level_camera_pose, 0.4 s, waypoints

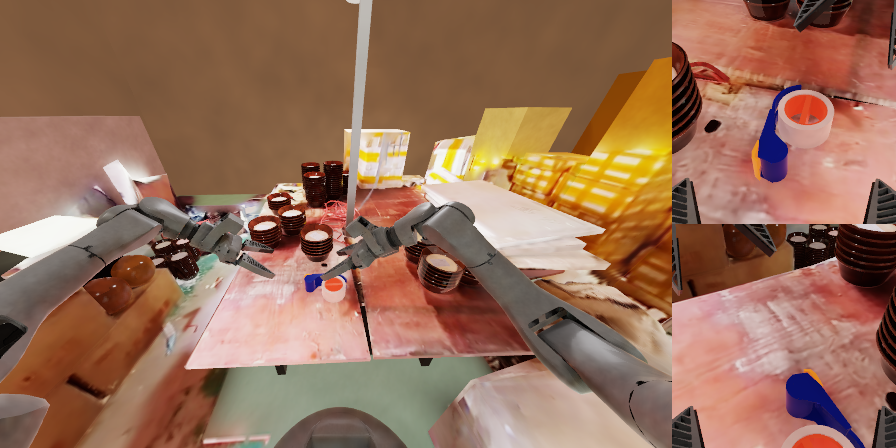R -11 450 487, -68 67 29, 39 0 92, 119. L -224 450 497, 71 67 22, 30 0 -95, 119. Base. Camera 644, 0 51 86, 100 0 0
R497612372432567529539500592119 L444612374571567522530500405119 B500500500

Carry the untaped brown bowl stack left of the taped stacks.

L444613374571567522530500405119 B520503498
